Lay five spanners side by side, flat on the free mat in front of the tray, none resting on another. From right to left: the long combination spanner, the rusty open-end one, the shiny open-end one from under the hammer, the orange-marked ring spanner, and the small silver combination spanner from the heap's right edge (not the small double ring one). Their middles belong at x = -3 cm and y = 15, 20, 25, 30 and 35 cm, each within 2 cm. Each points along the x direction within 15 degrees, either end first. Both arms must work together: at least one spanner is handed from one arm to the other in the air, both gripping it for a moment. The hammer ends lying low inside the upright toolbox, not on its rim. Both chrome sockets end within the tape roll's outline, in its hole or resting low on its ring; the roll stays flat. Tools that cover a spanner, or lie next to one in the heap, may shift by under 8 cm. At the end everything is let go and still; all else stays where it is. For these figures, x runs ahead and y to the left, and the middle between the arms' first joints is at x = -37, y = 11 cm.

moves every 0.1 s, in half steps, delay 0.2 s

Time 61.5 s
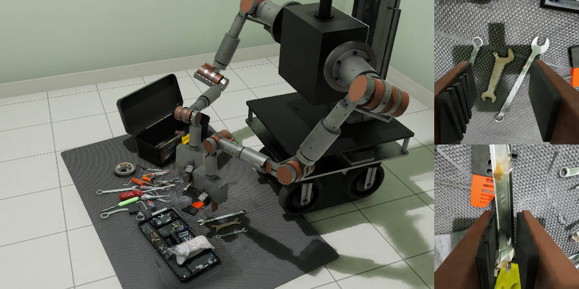C535 R477819646493598483407499537012e506744732 L494813602500600500427500569037e559739560

R555484428496498501490 L467440499499448502500
R539488450 L473484527502470501500
R527494467 L481530548500492500500e471470528
R512498483 L495542537e476476513
R504498495 L497540514
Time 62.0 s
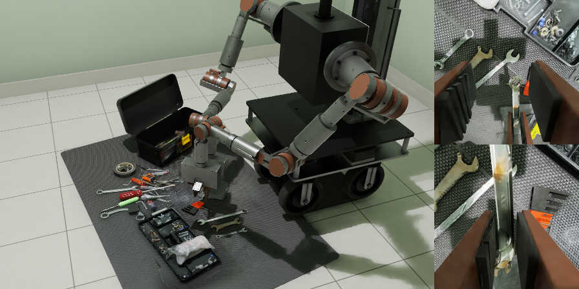C535 R491815628492598480406500535012e514742718 L486802604499600500406500535037e553733563

L502534507
L504526501
Re490498505 L503514499e496496494
Re490498505 Le494496494
hold
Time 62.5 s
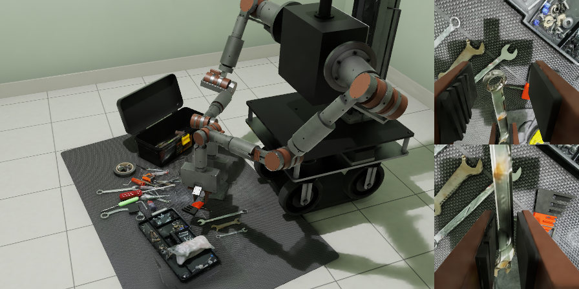C535 R492815626493598480406500535012e514741716 L486811608500600500406500534037e550730565

hold
hold
L500500500500500500463
L498500499500500500463
L500502500500500500483
